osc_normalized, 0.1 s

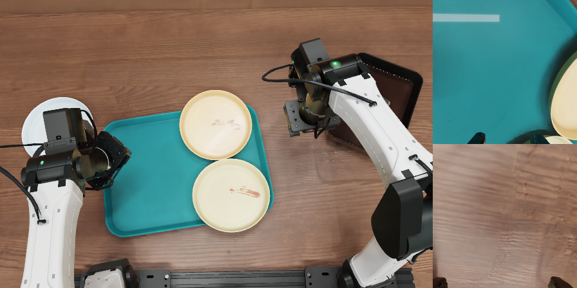R 334 -153 130, 4 0 -100, 15 -99 0, 50. L 266 243 150, 40 -26 -88, 63 -62 47, 24. Camera 27 41 900, 33 0 -94, -2 -100 -1

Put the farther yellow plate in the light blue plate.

[0.000, 0.000, 0.000, 0.000, 0.000, 0.000, -0.06, -0.002, -0.094, 0.002, 0.000, -0.009, -0.016, 0.48]
